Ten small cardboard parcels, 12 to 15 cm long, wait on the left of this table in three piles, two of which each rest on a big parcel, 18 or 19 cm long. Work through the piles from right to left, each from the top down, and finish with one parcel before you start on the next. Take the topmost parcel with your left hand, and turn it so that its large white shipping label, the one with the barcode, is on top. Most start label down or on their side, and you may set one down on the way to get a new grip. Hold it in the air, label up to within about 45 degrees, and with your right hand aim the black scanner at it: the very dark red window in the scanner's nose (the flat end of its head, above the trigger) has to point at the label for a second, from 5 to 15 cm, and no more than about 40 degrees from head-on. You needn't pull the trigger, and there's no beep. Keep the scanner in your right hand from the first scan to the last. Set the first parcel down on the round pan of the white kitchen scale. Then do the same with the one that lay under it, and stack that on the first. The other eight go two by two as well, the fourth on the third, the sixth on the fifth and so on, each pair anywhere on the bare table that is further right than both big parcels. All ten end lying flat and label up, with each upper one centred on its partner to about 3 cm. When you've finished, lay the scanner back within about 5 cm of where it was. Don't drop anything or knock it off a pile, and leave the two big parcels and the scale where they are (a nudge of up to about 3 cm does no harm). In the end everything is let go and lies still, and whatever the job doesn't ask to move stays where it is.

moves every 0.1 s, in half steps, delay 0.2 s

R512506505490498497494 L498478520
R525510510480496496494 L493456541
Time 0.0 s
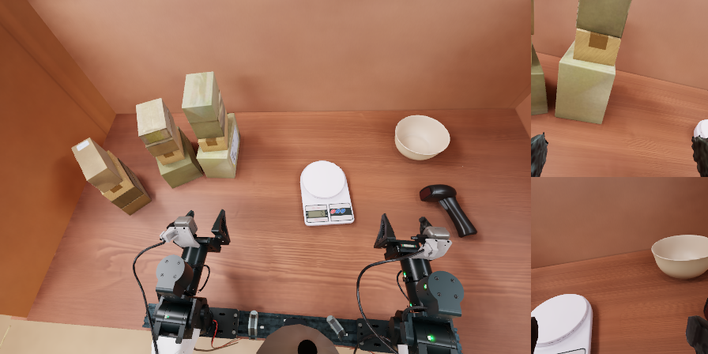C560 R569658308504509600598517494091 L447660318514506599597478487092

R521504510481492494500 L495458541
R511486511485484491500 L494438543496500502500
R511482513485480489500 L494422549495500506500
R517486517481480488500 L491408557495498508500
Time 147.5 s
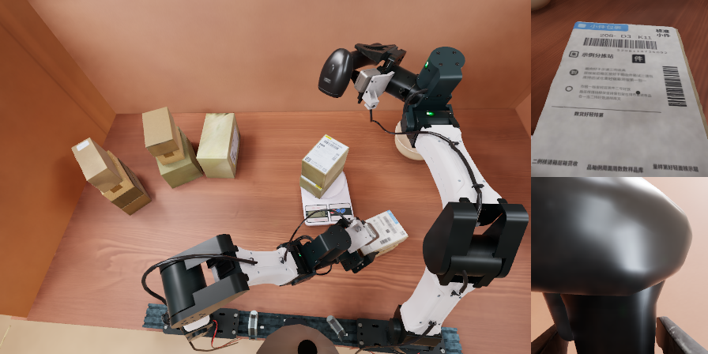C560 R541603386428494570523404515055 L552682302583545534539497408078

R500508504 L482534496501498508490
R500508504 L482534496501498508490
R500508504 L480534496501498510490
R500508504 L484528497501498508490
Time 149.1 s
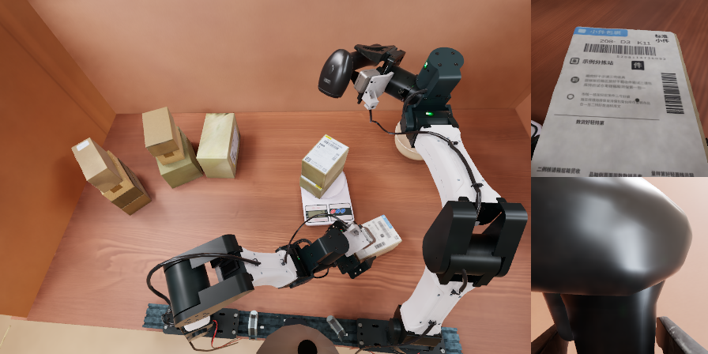C560 R541604386428494570523404515055 L550686301581547535540499408092

hold
L498466500
L498432500
L498378504
L507322515507500483500
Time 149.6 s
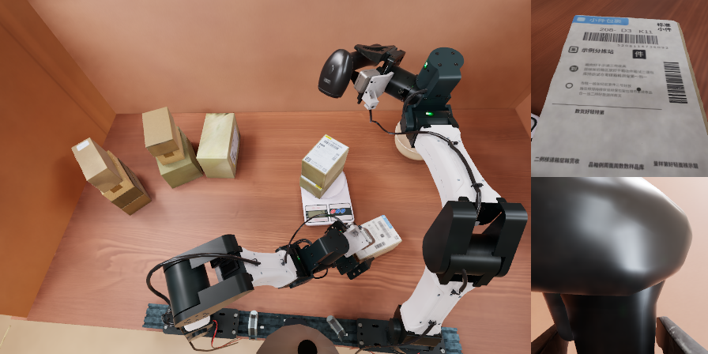C560 R541604386428494570523404515055 L547689300577555533540499408092

L515344517508500479500
L488388527506492479500
L455436536503480490500
L432452546499472494500
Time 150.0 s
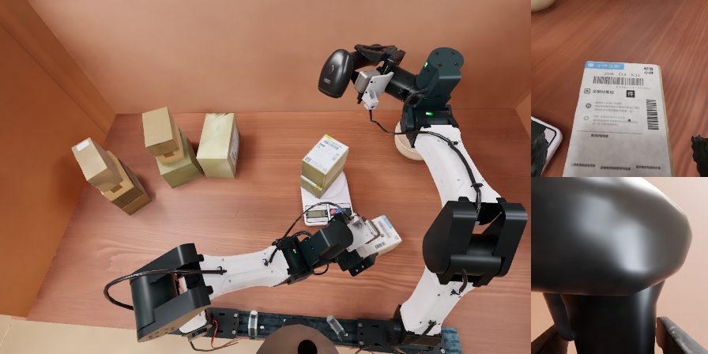C560 R541604386428494570523404515055 L547670301579550535541500409092

L420456551499468494500
L414462555499468492500
L412468556499468492500
L435474540499476494500
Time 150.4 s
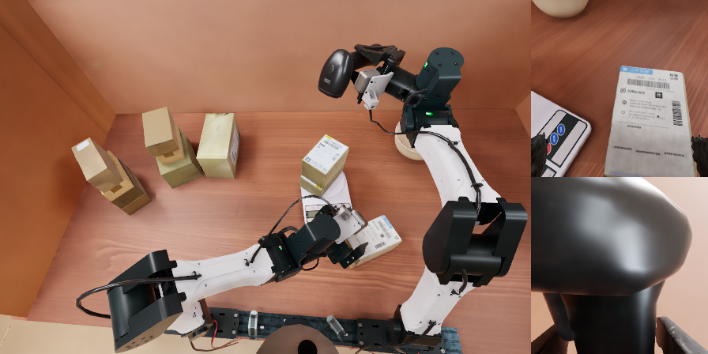C560 R541604386428494570523404515055 L535665308574549546552500415092

L435474538499478494500
L427476540499478494500
L414474548499474494500
L437474536499480494500
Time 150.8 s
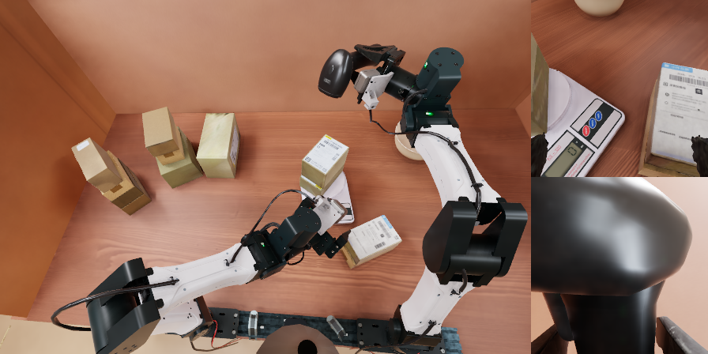C560 R541604386428494570523404515055 L526664313570549553560500420092

L439476533499480494500
L429478536500478496500
L413478544500474496500
L436476532501480494500
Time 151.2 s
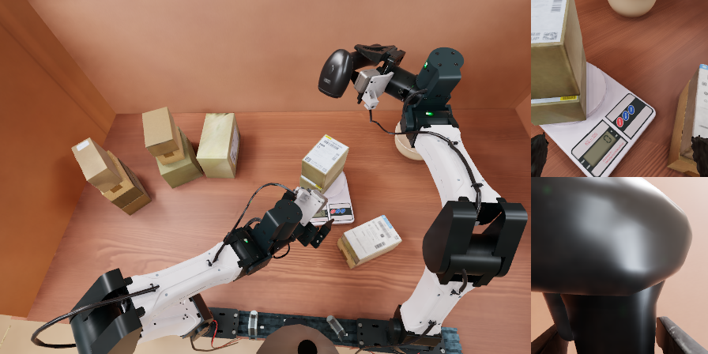C560 R541604386428494570523404515055 L516662319564549560568500427092

L436476530501482494500
L428480532500480496500
L415478539502476496500
L440478525502484496500
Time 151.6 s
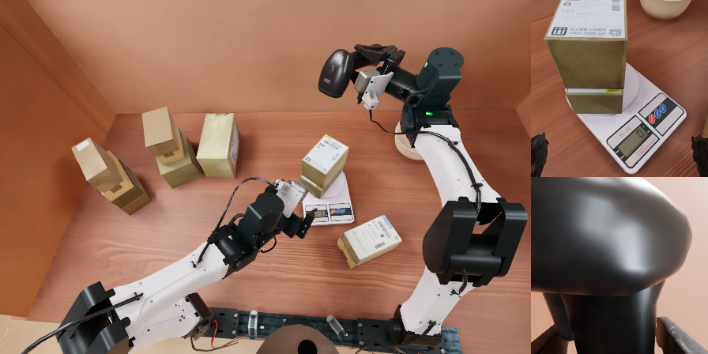C560 R541604386428494570523404515055 L503660326555548568578500437092

L440480523502484496500
L432482524502482498500
L418478531504478498500
L442480521504486496500
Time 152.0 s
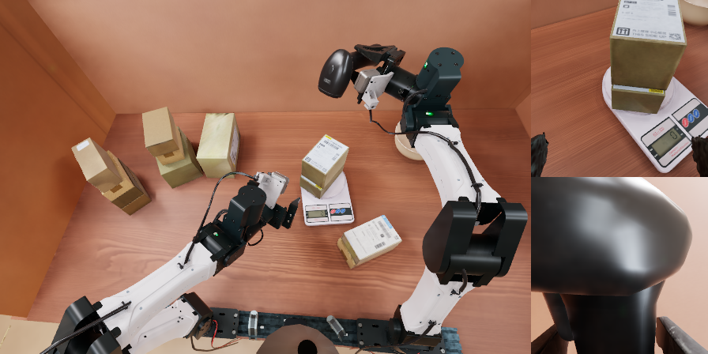C560 R541604386428494570523404515055 L494658330548547574584501445092

L441480519504486496500
L431482520502484498500
L418478525504480498500
L441478517504486498500
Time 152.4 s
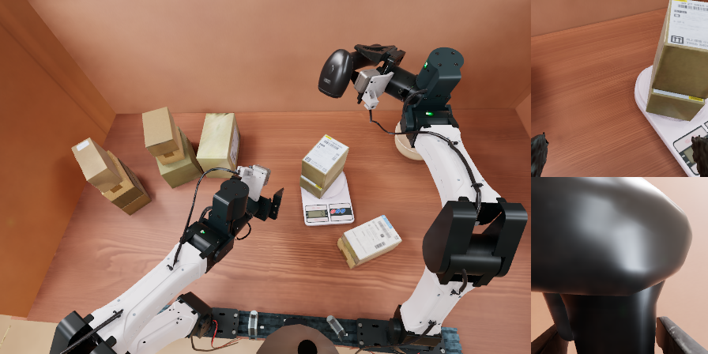C560 R541604386428494570523404515055 L483656335539546579589501455092

L443478515504486498500
L435478518504484498500
L420470523506478497500
L441472515506486496500
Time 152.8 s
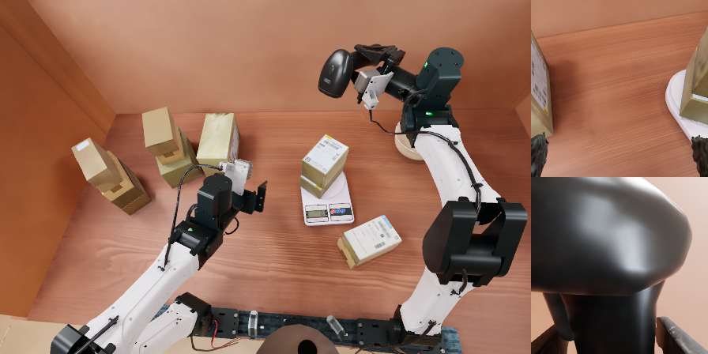C560 R541604386428494570523404515055 L472655339530546584594502465092

L443468517508486495500
L435464520510484495500
L422460525510480497500
L443460519510486497500
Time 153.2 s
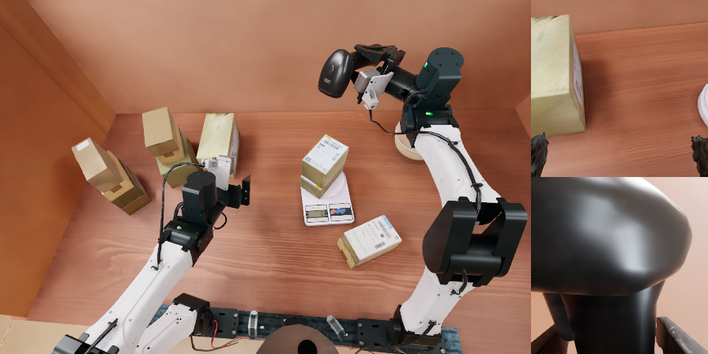C560 R541604386428494570523404515055 L461655343520546587597502477092

L446454521512486497500
L436450526512484497500
L421446533514478497500
L444452527512486497500
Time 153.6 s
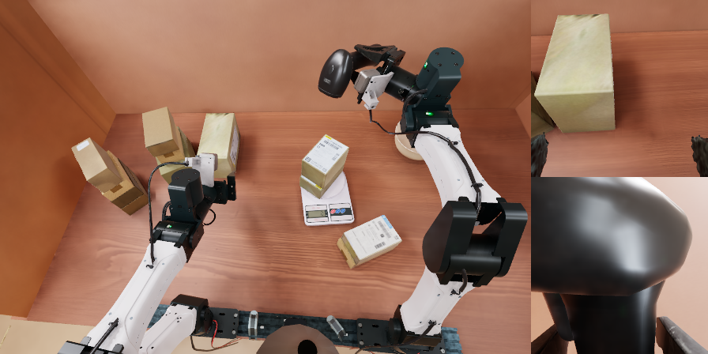C560 R541604386428494570523404515055 L449654345510545589599502488092

L446456525512486497500
L436454528512484497500
L421450533512478497500
L442454525512486499500
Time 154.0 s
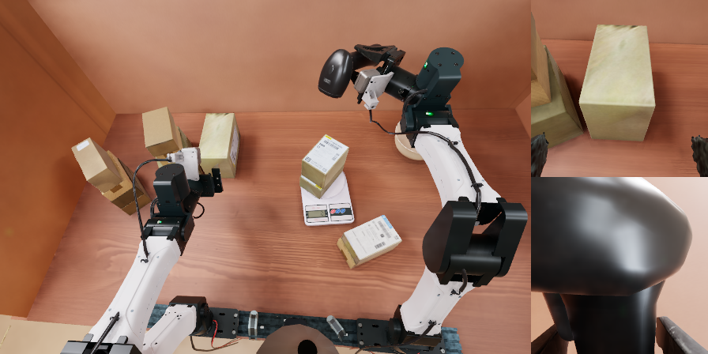C560 R541604386428494570523404515055 L437651350498543590600502501092

L442454525512484499500
L432454528512482499500
L421454533512478499500
L436456526512482499500
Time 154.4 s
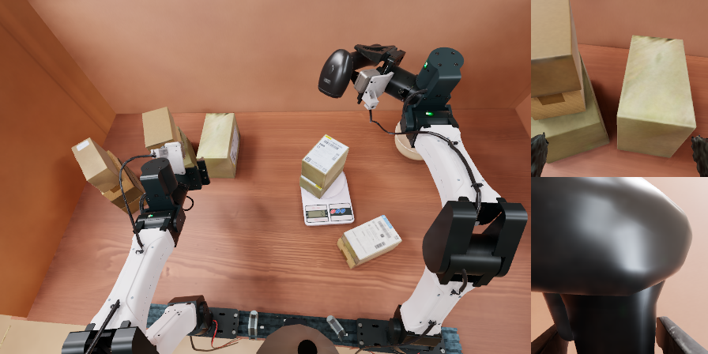C560 R541604386428494570523404515055 L426649354489541591599502511092

L446458523512484499500
L450458520512484497500
L450458520510482497500
L453460516510484497500
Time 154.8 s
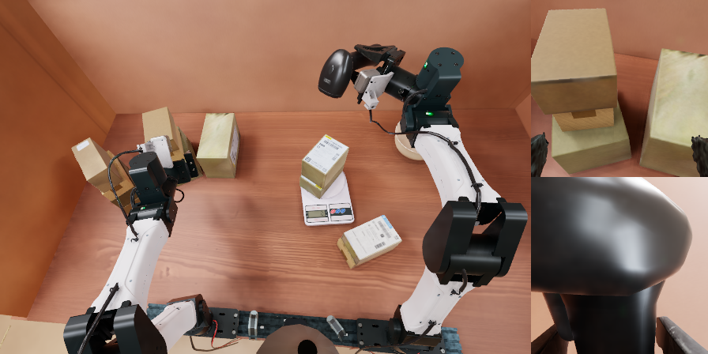C560 R541604386428494570523404516055 L420648357483539590598502518092

L457460516510484497500
L463462513510486497500
L467462511512488499500
L467462511512488499500
